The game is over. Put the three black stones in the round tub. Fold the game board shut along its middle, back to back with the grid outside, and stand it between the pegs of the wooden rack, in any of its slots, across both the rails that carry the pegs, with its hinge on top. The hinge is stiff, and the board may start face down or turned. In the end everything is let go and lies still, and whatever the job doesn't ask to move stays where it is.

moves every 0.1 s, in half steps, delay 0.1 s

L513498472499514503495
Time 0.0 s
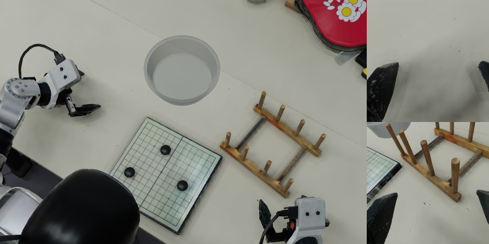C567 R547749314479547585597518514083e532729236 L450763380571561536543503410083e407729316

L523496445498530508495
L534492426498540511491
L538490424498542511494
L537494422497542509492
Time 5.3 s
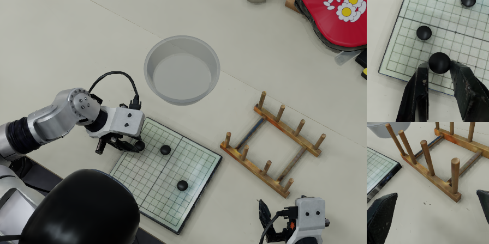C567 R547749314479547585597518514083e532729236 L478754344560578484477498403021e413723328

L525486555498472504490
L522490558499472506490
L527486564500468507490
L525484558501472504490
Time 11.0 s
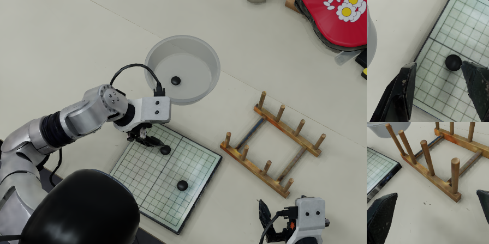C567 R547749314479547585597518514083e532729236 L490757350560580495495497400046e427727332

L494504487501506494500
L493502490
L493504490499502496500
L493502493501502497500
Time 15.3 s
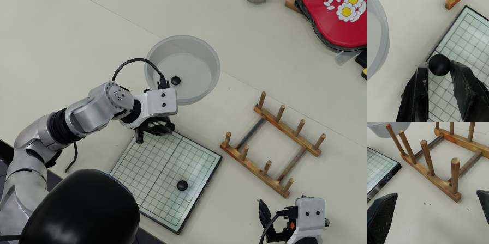C567 R547749314479547585597518514083e532729236 L494751354561579505511498401021e433726335

L508486562496456505490
L514486549492458503490
L515488550492458503490
L512494560494460502490
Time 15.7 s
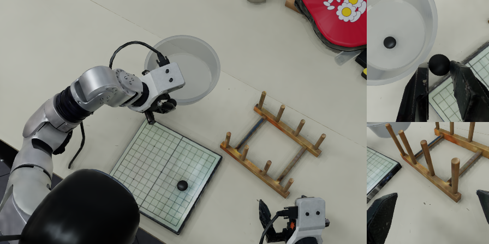C567 R547749314479547585597518514083e532729236 L495749366553582522538500407021e439720339

L506504573496462501490
L503506561498472501490
L501516562501478502490e511468509
L502524564500482500490e516466509
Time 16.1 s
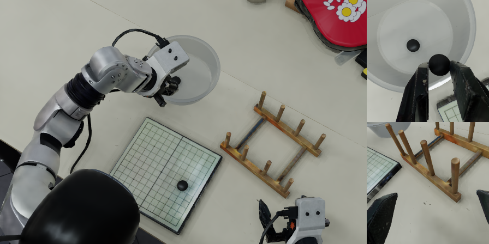C567 R547749314479547585597518514083e532729236 L495750376545584529556499417021e444716340

L501528569500482500490
L502520549500488500490
L504524534503492501490
L508526523
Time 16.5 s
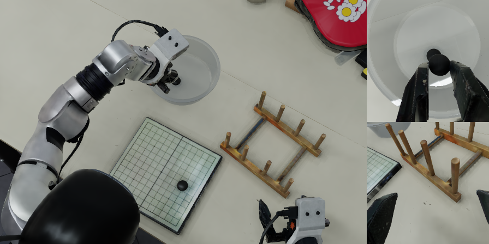C567 R547749314479547585597518514083e532729236 L495756386541585533564499423021e447711341

L513524520
L511518519
L511512517503498498490
L510506515
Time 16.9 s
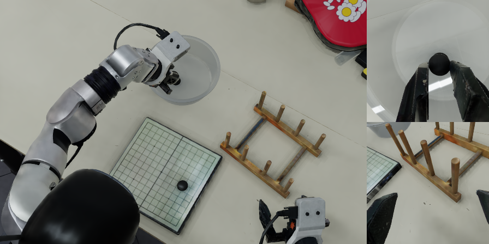C567 R547749314479547585597518514083e532729236 L496762388540585533565499424021e451712340

L509504513
L510504510
L510504510
L511498509
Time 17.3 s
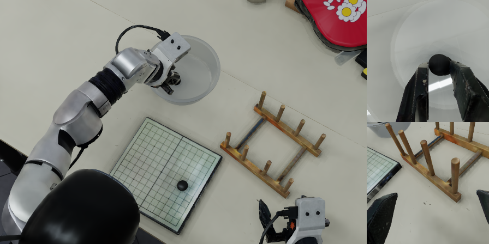C567 R547749314479547585597518514083e532729236 L496765389540585534566499425021e453712340

L508494509505500497516
L507494507503502498516
L509492503503502498512
L505494504
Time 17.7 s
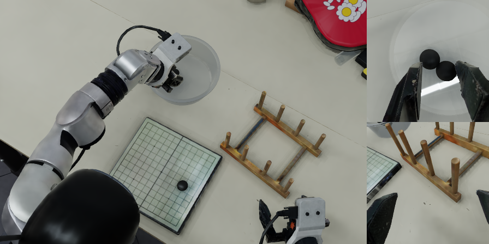C567 R547749314479547585597518514083e532729236 L496766390540585534566499425035e455712339

L508490504
L507492503
L507492503
L508490502
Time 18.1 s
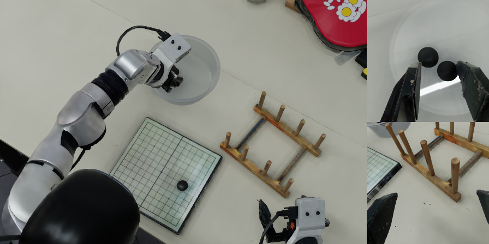C567 R547749314479547585597518514083e532729236 L496766390540585534566499425036e455712339

L507492503
L506494501
hold
hold
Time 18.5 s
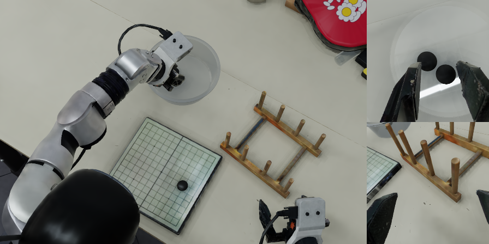C567 R547749314479547585597518514083e532729236 L497765390541584535566499425036e455712340

hold
L503458483500510500500
L504414466501520497500
L511406434499532496500
L519428407497540495500
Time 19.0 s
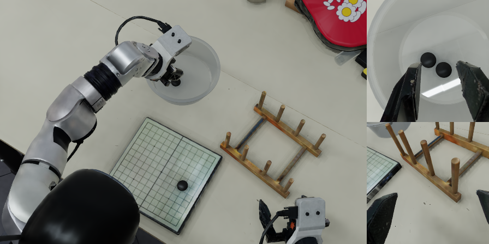C567 R547749314479547585597518514083e532729236 L497756389543583534561501420036e450710341

L519458400498542494500
L514476403498540494500
L512488422498530494500
L508494427500528493500
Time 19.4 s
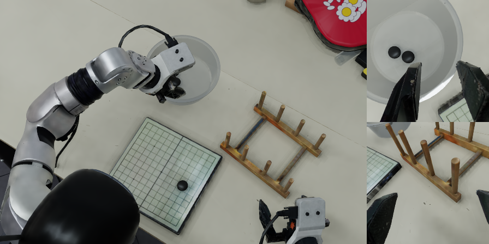C567 R547749314479547585597518514083e532729236 L499749373552583522540499408036e441712342

L504502425500526493500
L501504422500526493500
L499506421500526493500e464510493
L496510423500524493500e461506493
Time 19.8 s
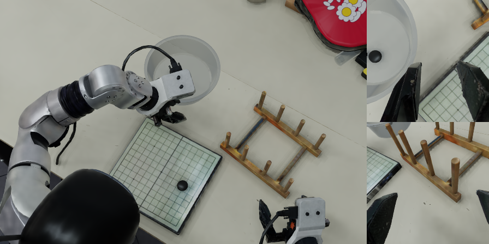C567 R547749314479547585597518514083e532729236 L500750360557581512524498403036e437716340

L496518416498524494500
L502514438497518495500
L497510446499516496507
L495514438501516494507
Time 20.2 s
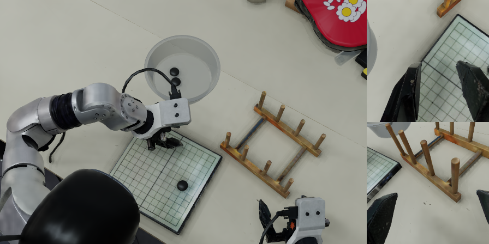C567 R547749314479547585597518514083e532729236 L499752347560580504510498400038e432717339

L492520428499520496500
L497510449499514496500e481504493
L499508460499512496500e485500496
L495512460498510497500
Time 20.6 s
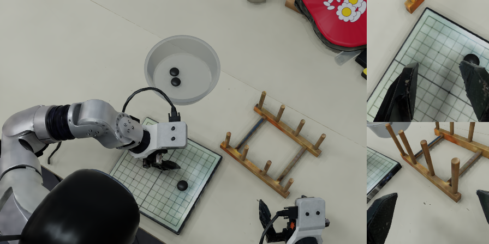C567 R547749314479547585597518514083e532729236 L498755337561579498499499400043e429719337

L499510460499510496500
L496510469501508497500
L496508476
L497506481498504497500
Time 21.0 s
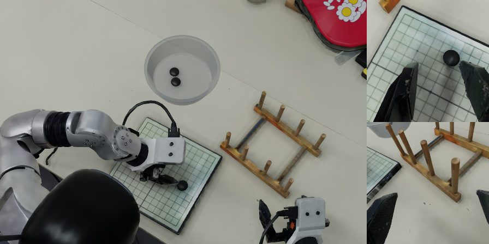C567 R547749314479547585597518514083e532729236 L497757330562578493491499400043e428720337

L499506484
L500506486499502498500
L497506485497502499500
L497506485497504499500
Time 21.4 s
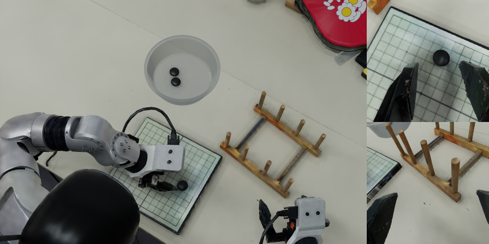C567 R547749314479547585597518514083e532729236 L497757326562578491488499401043e427721336

L496506491
L498504497
hold
hold
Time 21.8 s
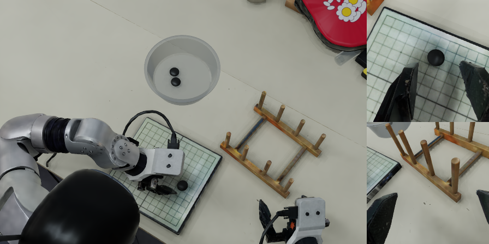C567 R547749314479547585597518514083e532729236 L497758325562578490486499401043e427722336

hold
hold
hold
L502498503
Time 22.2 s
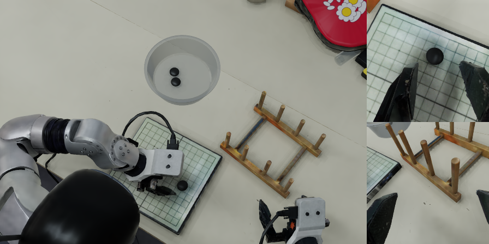C567 R547749314479547585597518514083e532729236 L497758325562578490486498401043e427722336

hold
hold
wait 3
L504510499
L509518499
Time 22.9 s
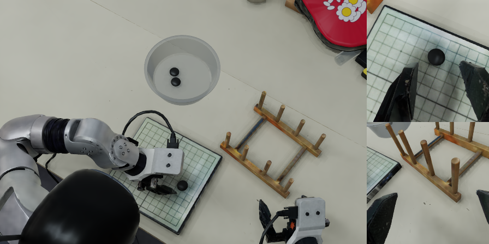C567 R547749314479547585597518514083e532729236 L497758325563577490487498401043e427722336

L510524500
L504518499
L504514499
L503514498
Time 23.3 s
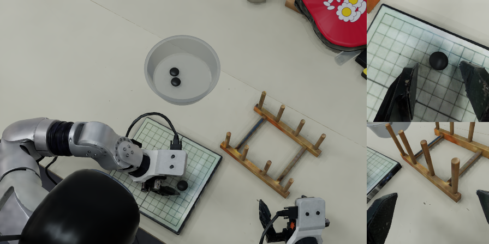C567 R547749314479547585597518514083e532729236 L499761325563577491488498401043e428724335

L506518498
L506518498
L506516498
L503512498501500502466
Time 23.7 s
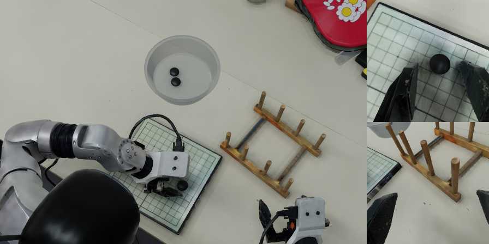C567 R547749314479547585597518514083e532729236 L500763325563577491488498401043e429725335

L501506497501500502466
L498504497501500502479
L496504498501500502488
L496502498500502500488
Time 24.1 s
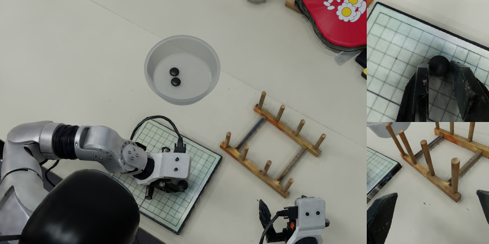C567 R547749314479547585597518514083e532729236 L500764325563577491488498401021e429725335

L496504498500502500488
L498502497
L498502497
L498504497
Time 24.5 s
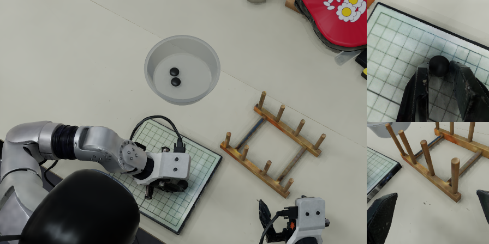C567 R547749314479547585597518514083e532729236 L500764325563577491488499401021e429725334

L498502497
hold
hold
L498472518499488503490
L498440540499478506490
